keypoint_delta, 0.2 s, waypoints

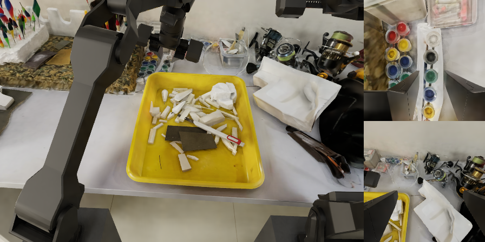R 257 216 501, 0 63 77, 100 1 -1, 86. L -34 449 687, -12 92 38, 96 20 -19, 30. Camera 498, 2 73 69, 100 -2 0

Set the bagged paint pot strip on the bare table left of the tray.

R500500500 L500512506502500498494498500
